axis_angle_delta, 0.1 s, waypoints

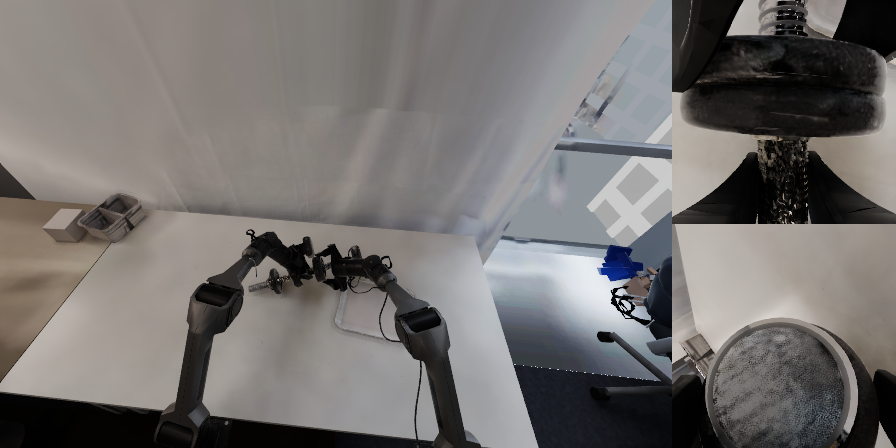R 511 51 86, 33 74 -58, -58 -33 -75, 93. L 494 104 69, 13 -52 -84, -96 -29 3, 25. Camera -71 -23 942, 68 4 -73, 9 -100 2

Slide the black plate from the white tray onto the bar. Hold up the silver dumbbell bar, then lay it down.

right position: 0.0 -0.5 0.3; rotation: 0.44 0.12 0.89 1.0; gripper: 10.0
left position: 0.0 -0.2 0.1; rotation: -0.36 -0.44 -0.83 0.6; gripper: 0.0
